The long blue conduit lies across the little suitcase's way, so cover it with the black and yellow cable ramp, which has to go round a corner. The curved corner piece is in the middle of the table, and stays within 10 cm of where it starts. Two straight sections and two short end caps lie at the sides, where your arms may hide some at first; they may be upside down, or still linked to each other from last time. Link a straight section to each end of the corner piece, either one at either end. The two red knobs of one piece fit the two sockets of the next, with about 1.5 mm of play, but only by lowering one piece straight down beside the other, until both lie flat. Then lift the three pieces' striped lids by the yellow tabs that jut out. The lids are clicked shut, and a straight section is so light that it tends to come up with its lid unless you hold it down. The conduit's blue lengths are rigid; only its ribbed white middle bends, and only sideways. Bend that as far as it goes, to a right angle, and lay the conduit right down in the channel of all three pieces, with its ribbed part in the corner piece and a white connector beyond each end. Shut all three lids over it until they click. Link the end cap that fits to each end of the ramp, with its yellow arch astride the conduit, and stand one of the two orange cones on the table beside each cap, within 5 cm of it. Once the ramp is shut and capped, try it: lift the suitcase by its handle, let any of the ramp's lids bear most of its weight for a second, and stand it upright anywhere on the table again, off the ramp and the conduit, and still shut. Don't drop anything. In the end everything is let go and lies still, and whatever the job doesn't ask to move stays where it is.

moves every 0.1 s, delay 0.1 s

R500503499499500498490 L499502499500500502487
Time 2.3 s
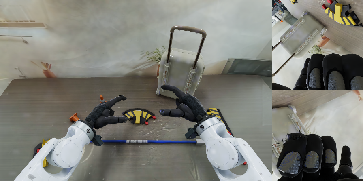C548 R524619338403516517483502401089e584614217 L486631335594534500492522597092e410614224

R500506498499500496490 L498505499500500504487
R500514496497501490487 L496510497500500508486
R499522494495501486491 L494514496500500511491
R497523492495501485487 L494516495500500513487
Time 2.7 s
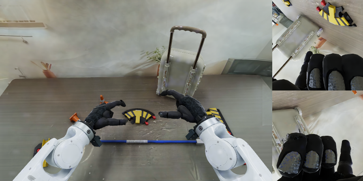C548 R525625338406530518482500402070e586613217 L484635335590544501489521597069e409614224

R498524491495501484490 L494518494500500514491
R497524491494500484487 L494518494500500514487
R497525491494501484491 L493517495500500514491
R497523492495501484487 L494517495501500514487
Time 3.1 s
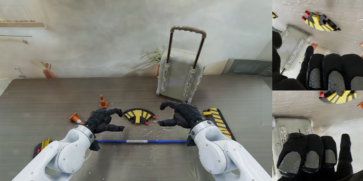C548 R525636334417554517479497402050e588612218 L480643333578562501484518597050e406612225

R497524492495500484490 L494517495501500514490
R497524493495500484490 L494517494500500514490
R497524493495501484494 L494517495500499514494
R497524493495501484500 L495516495500500513500
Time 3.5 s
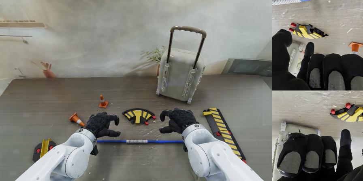C548 R525646331433573513476495403034e589612222 L477651331563577503479513597033e404611226

R497521493495500487500 L495514496500500511500
R497515495496500491500 L495511498500500508500
R498512497497501492500 L497510497500500507500
R497511497498501493500 L497509498500500507500
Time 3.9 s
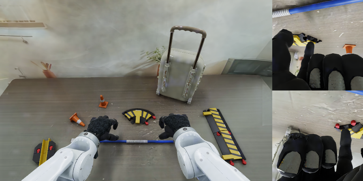C548 R525653329447584509473494404034e588613226 L475656330552585504477509597033e403611227

R497510497498500495500 L498507498500500505500
R498508498498500495500 L497505499500500504500
R499507499499500495500 L497506499500500504500
R498504499 L498504500500500503500
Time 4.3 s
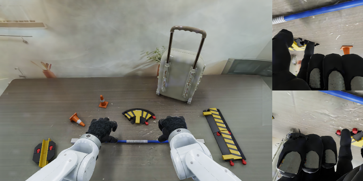C548 R525657328454588507473494404034e587614229 L474658329547588504477508597033e403611228

R499505498499500497500 L499504499499500503500
R499506498498501496500 L498504499500500504500
R498505498498500497500 L499503499
R498502500 L500502499
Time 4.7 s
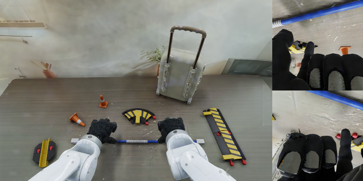C548 R525659327458590506472493404034e586614230 L473659329543590504477507597033e403611229

hold
hold
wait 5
R508503500 L491503501
R517505500 L483506501
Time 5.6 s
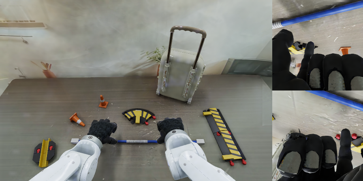C548 R524659328457590505473493404034e587613229 L472660329543590504477507597033e402610228

R530509500 L472510500
R535511500 L467511499
R531510499 L471510500
R529512499 L473512500
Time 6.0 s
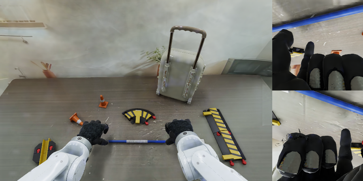C548 R536663328458590505473493404034e592610226 L461663329543590504477507597033e398607226

R530514500 L470514500
R523518500 L478518499
R511518500 L491519499
R503515494 L500515494
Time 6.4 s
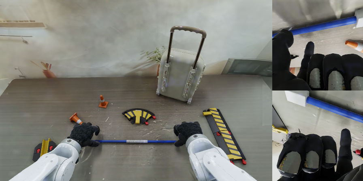C548 R544669328458591506472493404034e595608223 L453670330543590504477507597033e395605224

R501511490 L501510491
R500506483 L501505484
R500502479 L501503478
R500499477 L501499476
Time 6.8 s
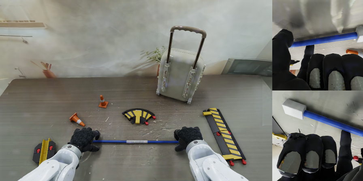C548 R544672322458591505472493404034e595608220 L452672324542590504476507597033e395604221

R500498477 L501498477
R501498487 L501499486
R501489497 L501489496
R502479502 L500479500
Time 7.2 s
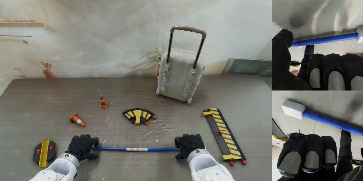C548 R543670316458591505473492404034e597605216 L452671318542591504477507597033e393601218

R502476502 L501477501
R502478501 L502480500
R501488501 L502488499
R501496501 L501495499
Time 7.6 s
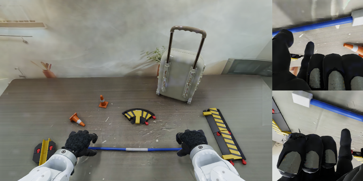C548 R543663317458591505473493404034e599604216 L453663319542590504477506597033e390599217

hold
hold
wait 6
R503499503501499498500
R506499506501499496500
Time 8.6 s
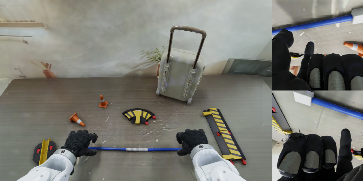C548 R544662317459591506472493404033e600603218 L453663319543590504477507597033e390599217

R513498513500496491500
R518498518499494486500
R522496524500494484500
R521497524500493484500
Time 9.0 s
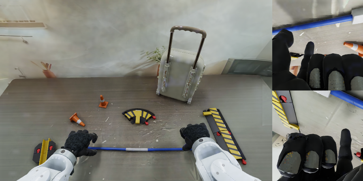C548 R552661324475597503478497402033e602602224 L453663319543590504477507597033e390599217

R523497524500493483500
R523497524499493483500
R523498524499493483500
R524497524500494483500
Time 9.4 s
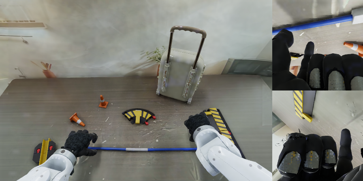C548 R562660333500600501488501401033e603601233 L453663319543590504477507597033e390599217

R524498524499494483500
R523498524499493483500
R523498523500494483500
R520499519499495485500
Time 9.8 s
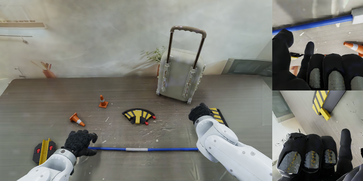C548 R572659343525597502498503400033e604600240 L453663319543590504477507597033e390599217

R514499514499496490500
R510499512500496492500
R509500510500497492500
R509500508499498493500
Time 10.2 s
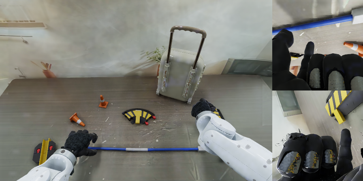C548 R577658348538593503503502400033e603600244 L453663319543590504477507597033e390599217

R506500507499498495500
R504500507500498496500
R503500505500498497500
R503500504499498497500
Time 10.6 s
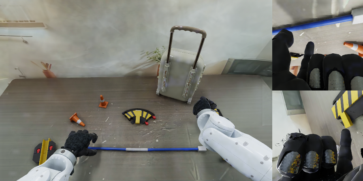C548 R580658351543590504505501400033e603599246 L453663319543590504477507597033e390599217

R504500505499498496500
R504500506500498496500
R502501503
hold
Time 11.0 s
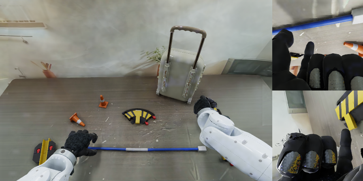C548 R582658352547588504507501400033e603599247 L453663319543590504477507597033e390599217

hold
hold
R501505509
R504509517
R506513521
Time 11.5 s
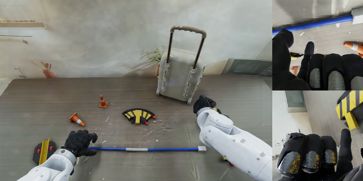C548 R582659356547588505508501400033e601600249 L453663319543590504477507597033e390599217

R506515519
R505514516
R505511513
R503510507
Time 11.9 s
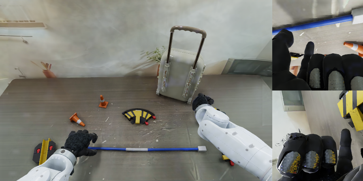C548 R584665363547588504508501400033e598602253 L453663319543590504477507597033e390599217

R501510503
R500509501
R500507501
R500507501
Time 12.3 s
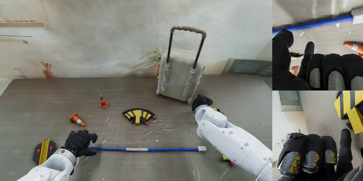C548 R585668363547588504508500400033e596603255 L453663319543590504477507597033e390599217

R499505501
R499505501
R499505501
R499504500500500500467
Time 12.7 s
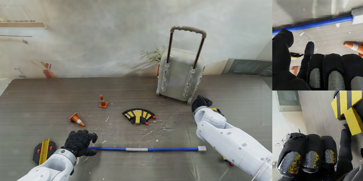C548 R585671363547588504508500400033e595603255 L453663319543590504477507597033e390599217

R499501500500500500467
R499500501500500500489
R499500501500500500489
R499500500500500500489
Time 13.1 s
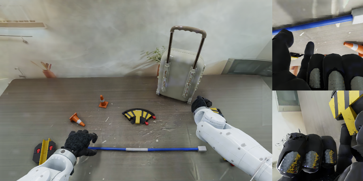C548 R585671363547588504508500400013e595603255 L453663319543590504477507597033e390599217

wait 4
R499497500
R499495500
R501492500
R503490500
R503489501
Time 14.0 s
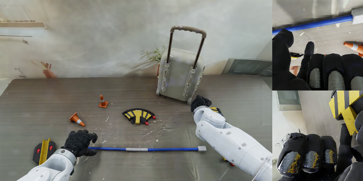C548 R584668363547588504508500400013e595603255 L453663319543590504477507597033e390599217

R502489501
R502482501
R502476501
R502483502
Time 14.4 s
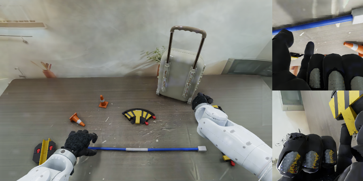C548 R584662363547588503508500400013e597601255 L453663319543590504477507597033e390599217

R502493502
R502498500
R502498500
hold
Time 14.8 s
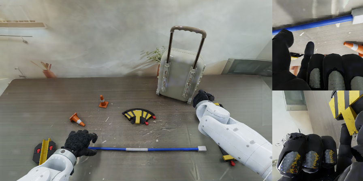C548 R584661364547588504508500400013e599600254 L453663319543590504477507597033e390599218

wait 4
R497499494500498500490 L503499507500501501511
R493498487500495500490 L506498514500504502511
R485498478500492500490 L511495525501508503517
R479497473500489500490 L512494532502510504513
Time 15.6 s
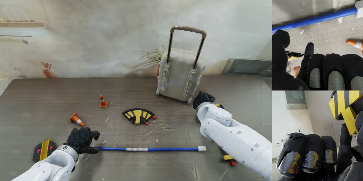C548 R582659359547588507513500401013e602599251 L455662323540591501483507598047e391601223

R477498473499489500490 L512493534502510504506
R477498475499488501490 L512494534502509504512
R476498476500487501490 L513494535502510503511
R477498476500488500490 L514494535502511503505
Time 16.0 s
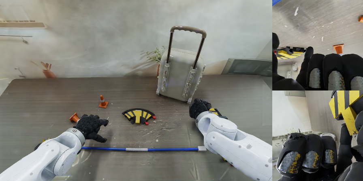C548 R574658349545588514530500405013e607595244 L461660336536593497498504600062e394604234

R483500484500492500490 L507496524501506503500
R483499485500491500490 L508496523501506503500
R480499482500489500490 L512496528502509503500
R476499479499488501490 L513493536503510503500
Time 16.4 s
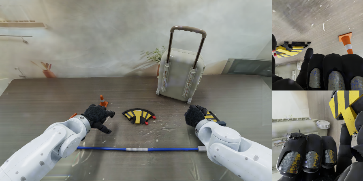C548 R565657341543588521545500411013e611591240 L466658349531595494512502599062e399605246

R483500486499492501490 L508496524502506502500
R481499486500490500490 L508495524502506503500
R474499480500485500490 L512496529502510503500
R477501481499488500490 L510494528502508502500
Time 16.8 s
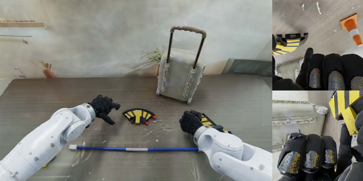C548 R558656336539588528557501418013e613589239 L470656358527596494523500597062e403605254

R477501482499488500490 L503497517501503502500
R471499481499484500490 L503499509501502501500
R477500484499488500490 L503499505
R477500486499488500490 L501500503
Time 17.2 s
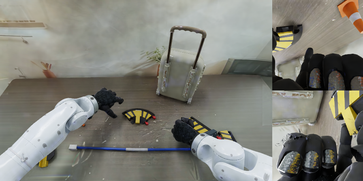C548 R547655329533588534573499431013e615586238 L471656362525597494526499597062e405605260

R472500484499484500490
R479499488500488501490
R479499490500488500490 L502499501
R471499489500484500490 L502499501
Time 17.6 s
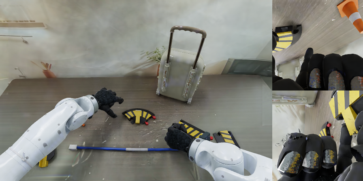C548 R539655325527588539583499445013e615586238 L471656363525597494526499597062e406605261

R478499491499489501490
R478500493500489500490
R470500492500483500490
R464500491499481501490
